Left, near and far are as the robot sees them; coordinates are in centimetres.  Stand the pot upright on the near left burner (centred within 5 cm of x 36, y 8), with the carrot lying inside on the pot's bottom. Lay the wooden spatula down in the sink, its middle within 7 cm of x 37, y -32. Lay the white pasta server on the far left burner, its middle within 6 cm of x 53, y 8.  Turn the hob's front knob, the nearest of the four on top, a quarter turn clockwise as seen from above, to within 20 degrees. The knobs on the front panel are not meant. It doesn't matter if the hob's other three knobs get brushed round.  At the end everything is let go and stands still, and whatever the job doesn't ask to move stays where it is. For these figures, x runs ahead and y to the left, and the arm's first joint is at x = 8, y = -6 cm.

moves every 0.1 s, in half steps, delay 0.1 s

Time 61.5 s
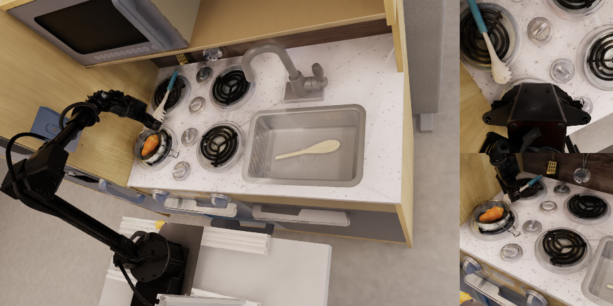C555 R368656359513598514424500565039

hold
hold
hold
hold
hold
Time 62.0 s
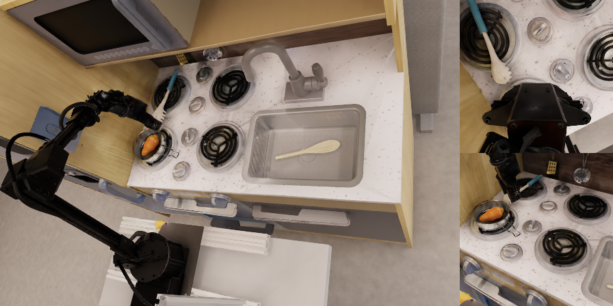C555 R368656359513598514424500565039

done
